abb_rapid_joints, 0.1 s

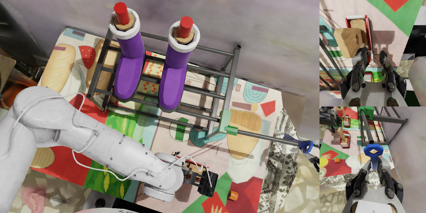R joints -158 27 107 -63 -61 -30 -75, 394 -377 214, 24 89 -39, 96 -16 22, 17. L joints 22 -80 16 -102 34 10 -62, 202 -77 71, 1 -24 -97, -100 -1 -1, 32. Camera 221 -5 960, 21 7 -98, 30 -95 0
T_ROB_R: MoveAbsJ [-158.1,27.2,107.5,-63.0,-61.4,-29.8,-75.2], vmax, fine, tool0;
T_ROB_R: g_MoveTo 17.4;
T_ROB_L: MoveAbsJ [22.4,-80.3,16.1,-101.6,34.4,9.8,-62.1], vmax, fine, tool0;
T_ROB_L: g_MoveTo 32.0;

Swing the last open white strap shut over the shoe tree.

T_ROB_R: g_MoveTo 0.0;
T_ROB_L: MoveAbsJ [23.5,-80.9,16.1,-100.2,35.1,9.4,-61.8], vmax, fine, tool0;
T_ROB_L: g_MoveTo 32.2;
